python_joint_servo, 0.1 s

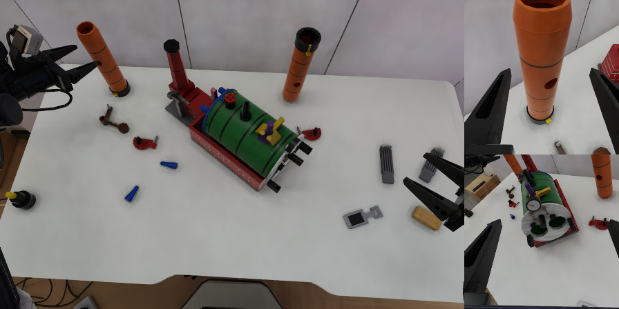R joints -21 94 -22 -51 66 6, 320 -292 274, 69 71 -14, 61 -68 -41, 97. L joints 17 147 -101 -22 -51 18, 607 374 183, 77 -58 -27, -60 -80 1, 72. Camera 146 11 729, 39 1 -92, 4 -100 0
right.servo_j([-0.363, 1.643, -0.382, -0.882, 1.143, 0.102])
right.gripper.move(0.097)
left.servo_j([0.289, 2.566, -1.760, -0.386, -0.891, 0.306])
left.gripper.move(0.072)

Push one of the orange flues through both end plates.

right.servo_j([-0.399, 1.649, -0.365, -0.940, 1.176, 0.131])
left.servo_j([0.290, 2.586, -1.807, -0.365, -0.885, 0.301])
left.gripper.move(0.073)
